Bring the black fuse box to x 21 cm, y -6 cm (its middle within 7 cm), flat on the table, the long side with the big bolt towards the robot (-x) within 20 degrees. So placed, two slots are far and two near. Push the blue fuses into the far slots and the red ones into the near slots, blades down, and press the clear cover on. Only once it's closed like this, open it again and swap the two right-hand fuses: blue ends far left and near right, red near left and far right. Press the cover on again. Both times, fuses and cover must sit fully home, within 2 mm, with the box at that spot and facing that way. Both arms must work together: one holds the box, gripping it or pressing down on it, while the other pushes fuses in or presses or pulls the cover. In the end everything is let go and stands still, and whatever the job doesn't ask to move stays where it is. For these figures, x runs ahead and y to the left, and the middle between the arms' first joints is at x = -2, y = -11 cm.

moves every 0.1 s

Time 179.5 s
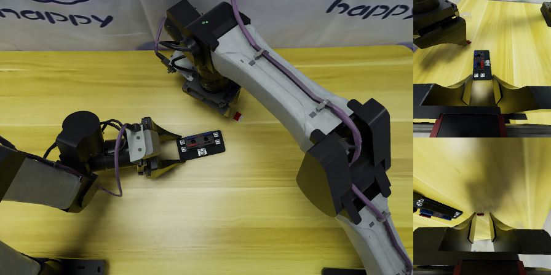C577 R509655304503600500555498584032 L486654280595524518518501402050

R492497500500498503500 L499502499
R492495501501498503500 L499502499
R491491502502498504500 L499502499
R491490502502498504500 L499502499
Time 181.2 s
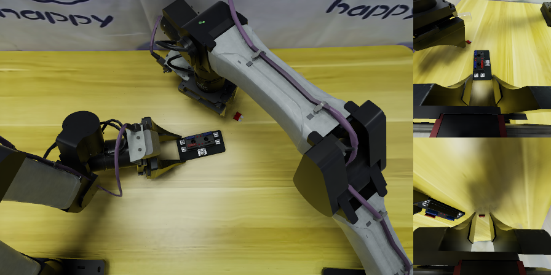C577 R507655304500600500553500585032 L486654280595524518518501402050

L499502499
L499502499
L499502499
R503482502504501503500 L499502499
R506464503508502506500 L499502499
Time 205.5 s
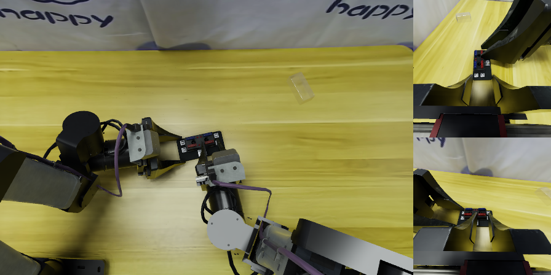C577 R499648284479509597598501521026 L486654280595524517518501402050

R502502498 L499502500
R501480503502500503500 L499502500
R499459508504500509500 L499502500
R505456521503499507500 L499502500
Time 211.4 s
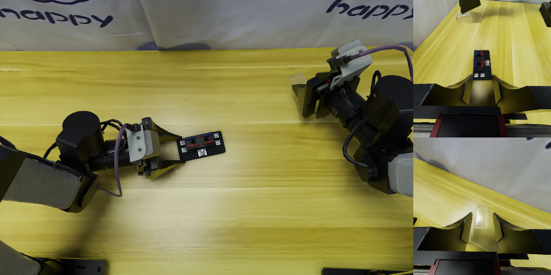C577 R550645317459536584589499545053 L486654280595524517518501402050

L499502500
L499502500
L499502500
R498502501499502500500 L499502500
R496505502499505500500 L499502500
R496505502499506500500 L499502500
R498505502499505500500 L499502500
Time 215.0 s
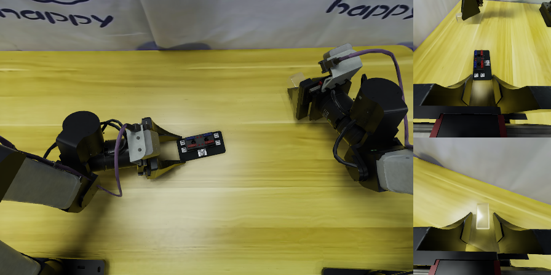C577 R550651317463540584592500540053 L486654280595524517518501402050

R501501499 L499502500
R501502498 L498502500
R501502498 L498502500
R501502498 L499502500
R501503498 L499502500
R501503498 L499502500
R501503498 L499502500
R501502498 L499502500
R501502499 L499502500
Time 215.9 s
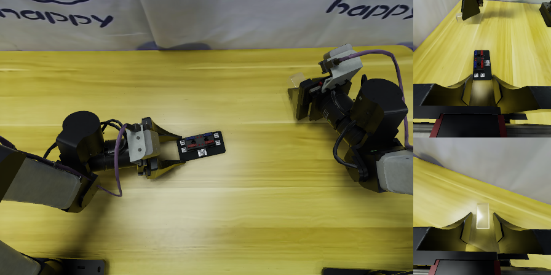C577 R550651316463540584592500540053 L486654280595524517518501402050

L499502500
L499502500
L499502500
L499502500
R500500500499500500465 L499502500
R500500500499500500465 L499502500
R500500500499500500479 L498502500
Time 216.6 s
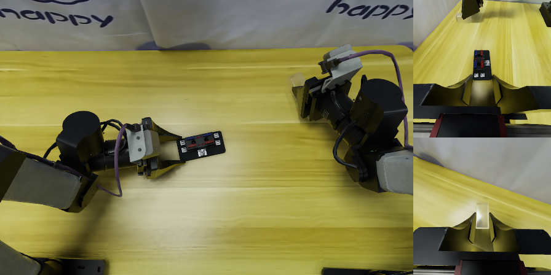C577 R550651316463540584592500540031 L486654280595524517518501402050

R500500499499500500488 L498502500
R500501499499500500488 L499502500
R500501499499500500488 L499502500
L499502500
L499502500
L499502500
L499502500
L499502500
L499502500
L499502500
L499502500
R498478504505499501490 L499502500
R496457508511498502490 L498502500
R483455506512491500490 L498502500
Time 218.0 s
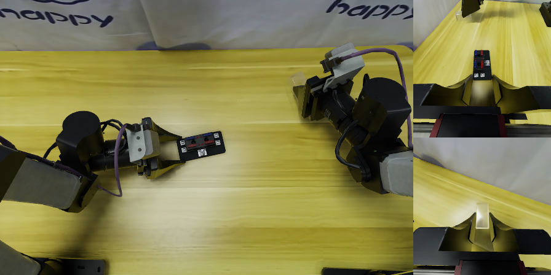C577 R550647316463539584591500540032 L486654280595524517518501402050

R469459505512483499490 L499502500
R458475499508477497490 L499502500
R451484495506472496490 L499502500
R451486491506471496490 L499502500
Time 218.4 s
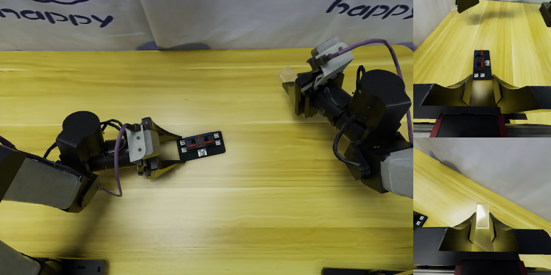C577 R540643316450537578583495556032 L486654280595524517518501402050

R451487490506470496490 L499502500
R451488487506470497490 L499502500
R451489485506469498490 L499502500
R453491482506469498490 L499502500
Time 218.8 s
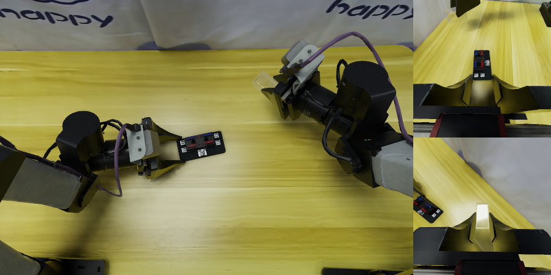C577 R528640312433538563565490575032 L486654280595524517518501402050

R454493480505469499490 L499502500
R454494477505469499490 L499502500
R455494475505469500490 L499502500
R456492473505469501490 L498502500
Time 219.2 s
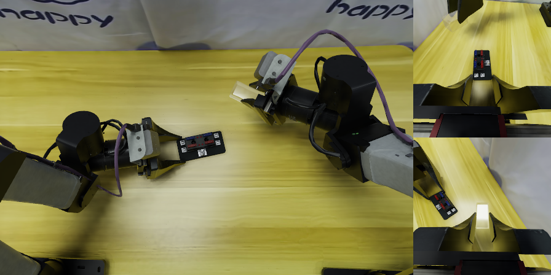C577 R516639305419538544542486589032 L486654280595524517518501402050

R458491472505469502490 L498502500
R459490470505469503490 L499502500
R460490468505469504490 L499502500
R462490465504469505490 L499502500
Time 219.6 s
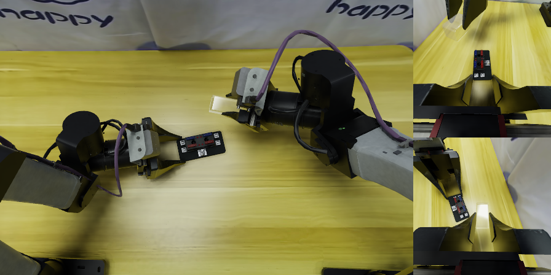C577 R505637298410537523518483597032 L486654280595524517518501402050

R464489464504469506490 L499502500
R467489464503470507490 L499502500
R470490466503472507490 L499502500
R477493471502477507490 L498502500
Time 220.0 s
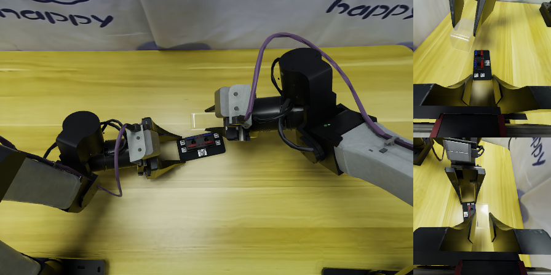C577 R496634289406533501494480598032 L486654280595524517518501402050

R483499477500482505490 L499502500
R488505482498486504490 L499502500
R491508488497490503490 L499502500
R492509490497492502490 L499502500
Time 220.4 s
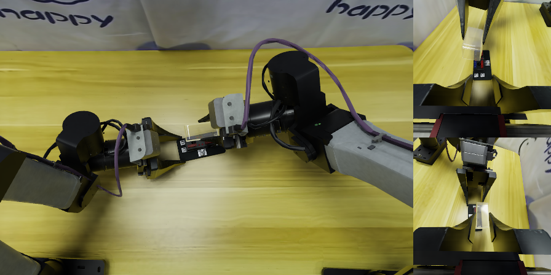C577 R494637285406533492486482597032 L486654280595524517518501402050

R493507492497493502490 L499502500
R493503494498494503490 L499502500
R493502494499494503490 L498502500
R494502495498495503490 L498502500
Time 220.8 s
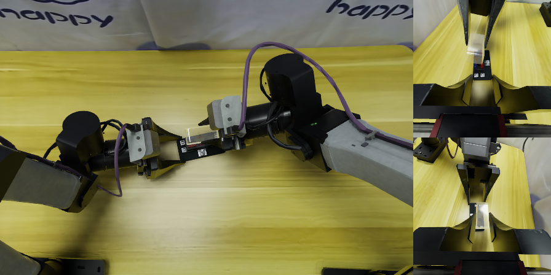C577 R494640284406534491485484598032 L486654280595524517518501402050

R494504494498495503490 L499502500
R494505494498495503490 L499502500
R494503495498495503490 L499502500
R493500495499495503490 L499502500
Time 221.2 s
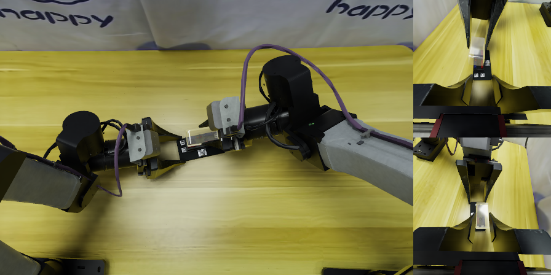C577 R494642284407535490484486598032 L486654280595524517518501402050

R493498495500495504490 L499502500
R493497495500495504490 L499502500
R493497495500495504490 L499502500
R493497495500495504490 L499502500
R494496497500495504490 L499502500
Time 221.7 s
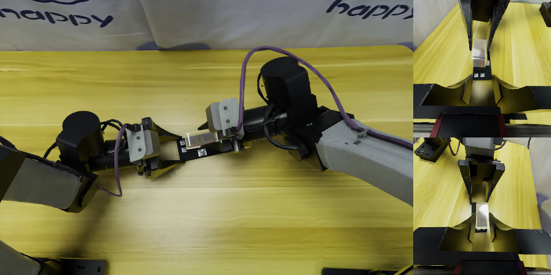C577 R494642283407534487482488598032 L486654280595524517518501402050

R495495500501497503490 L499502500
R497495502502498503490 L499502500
R498497501 L499502500
L499502500
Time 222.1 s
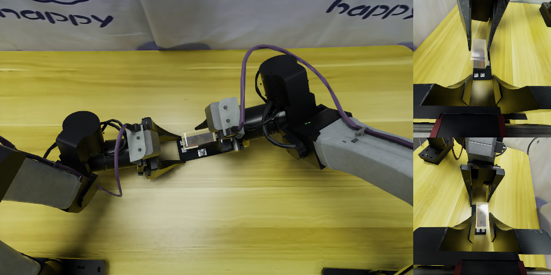C577 R493641283406531485480486597032 L486654280595524517518501402050

L499502500
L498502500
L498502500
L499502500
L499502500
R503502501500500498490 L499502500
